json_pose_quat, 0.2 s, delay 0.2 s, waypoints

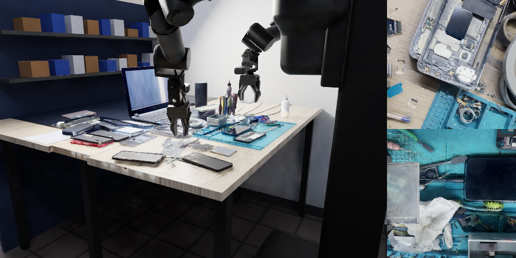R 269 -247 121, -1 0 -100, 100 -1 -1, 63. L 387 160 40, 10 -24 -97, -93 -36 -1, 29. Camera -266 1089 352, 52 -82 -26, -84 -54 0
{"right": {"position": [0.269, -0.247, 0.121], "rotation": [0.002, -0.710, -0.704, 0.002], "gripper": 0.063}, "left": {"position": [0.387, 0.160, 0.040], "rotation": [0.070, 0.818, -0.560, 0.109], "gripper": 0.029}}

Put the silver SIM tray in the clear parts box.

{"right": {"rotation": [0.002, -0.706, -0.708, -0.002], "gripper": 0.059}, "left": {"position": [0.388, 0.154, 0.025], "rotation": [0.074, 0.822, -0.554, 0.107], "gripper": 0.030}}
